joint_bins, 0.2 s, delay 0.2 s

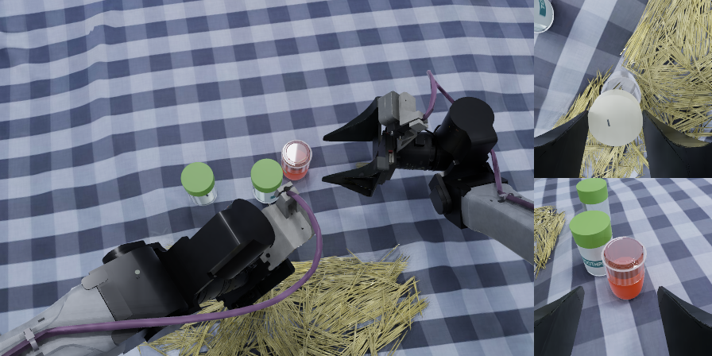R joints 17 133 80 46 -73 -3, 447 -64 74, 0 100 -3, 100 -1 -6, 69. L joints -51 98 77 -35 0 1, 262 49 98, 36 -43 -83, -78 -62 -1, 49. Camera 155 12 757, 34 3 -94, 7 -100 -1

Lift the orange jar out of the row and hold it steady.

128 127 128 127 128 128 204 128 128 128 128 128 128 127
